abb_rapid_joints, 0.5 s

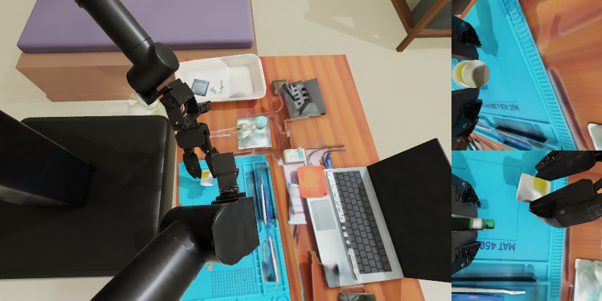R joints -36 -26 79 -69 6 26 41, 345 -91 58, -3 27 -96, 99 12 1, 18. L joints -8 24 -53 -68 149 6 20, 285 -4 60, 24 -63 -74, 92 -9 38, 37. Camera 335 -202 714, 1 39 -92, 100 -3 0
T_ROB_R: MoveAbsJ [-36.0,-25.6,79.2,-69.2,5.9,25.6,40.9], vmax, fine, tool0;
T_ROB_R: g_MoveTo 17.6;
T_ROB_L: MoveAbsJ [-7.9,23.7,-53.1,-68.0,149.0,5.9,20.0], vmax, fine, tool0;
T_ROB_L: g_MoveTo 37.0;

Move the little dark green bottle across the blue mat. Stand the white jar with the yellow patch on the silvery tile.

T_ROB_R: g_MoveTo 6.3;
T_ROB_L: MoveAbsJ [-9.4,26.8,-58.6,-74.1,131.7,-2.9,15.8], vmax, fine, tool0;
T_ROB_L: g_MoveTo 25.4;
